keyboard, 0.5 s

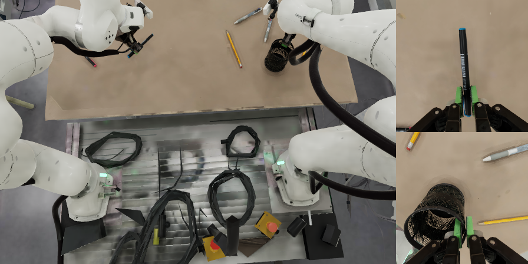R 318 853 590, -1 100 0, 50 1 87, 5. L -236 887 582, 9 99 10, 75 0 -66, 10. Camera 971, 0 96 28, 100 0 0

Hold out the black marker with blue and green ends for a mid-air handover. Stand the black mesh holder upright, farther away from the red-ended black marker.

R> d20 f9 s9 q3 x5 L> d38 r14 w1 e17 x10
